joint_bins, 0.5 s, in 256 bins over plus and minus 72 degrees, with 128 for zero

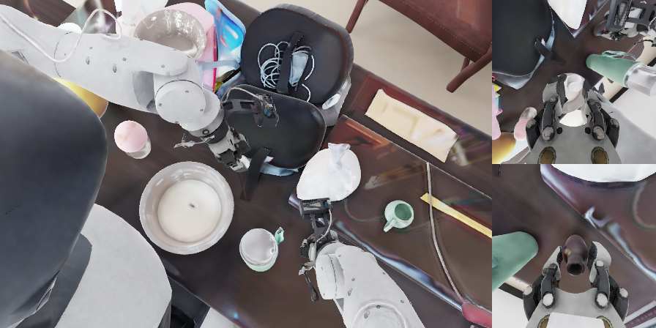R joints -141 30 104 -116 -1 8 20, 341 -288 65, 28 23 -93, 64 -77 0, 49. L joints 4 -63 -9 -104 -8 31 -63, 363 -51 245, 4 -44 -90, -65 -69 31, 28. Camera 151 -205 1007, 27 17 -95, 55 -84 0

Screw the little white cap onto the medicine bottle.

126 128 128 129 128 128 127 13 130 120 124 136 130 134 128 0
